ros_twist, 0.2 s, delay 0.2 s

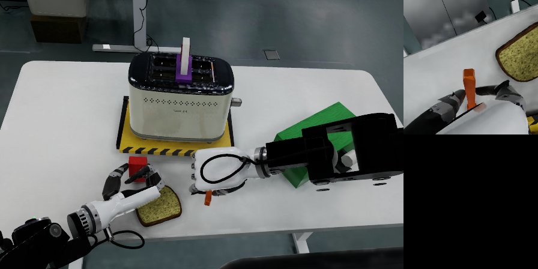R 333 69 66, 4 3 -100, 35 94 4, 10, tips 17 135 182, 22 167 203, 3 129 154, -17 138 147, -37 148 142. L 411 217 66, 98 -9 -20, -9 -100 0, 37, tips -25 102 198, -29 172 207, -4 124 152, 14 136 145, 32 148 139. Camera -3 196 690, 62 -16 -77, -11 -99 12

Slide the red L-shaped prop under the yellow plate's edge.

right_twist: {linear: {x: -0.014, y: 0.004, z: -0.035}, angular: {x: -0.12, y: -0.33, z: 0.03}}
right_gripper: {position: 0.000}
right_thumb: {thumb_x: 0.000, thumb_y: 0.000, thumb_z: 0.000}
right_index: {index_x: 0.000, index_y: 0.000, index_z: 0.000}
right_middle: {middle_x: 0.000, middle_y: 0.000, middle_z: 0.000}
right_ring: {ring_x: 0.000, ring_y: 0.000, ring_z: 0.000}
right_little: {little_x: 0.000, little_y: 0.000, little_z: 0.000}
left_twist: {linear: {x: 0.000, y: 0.000, z: 0.000}, angular: {x: 0.00, y: 0.00, z: 0.00}}
left_gripper: {position: 0.022}
left_thumb: {thumb_x: 0.000, thumb_y: 0.000, thumb_z: 0.000}
left_index: {index_x: 0.000, index_y: 0.000, index_z: 0.000}
left_middle: {middle_x: 0.000, middle_y: 0.000, middle_z: 0.000}
left_ring: {ring_x: 0.000, ring_y: 0.000, ring_z: 0.000}
left_little: {little_x: 0.000, little_y: 0.000, little_z: 0.000}
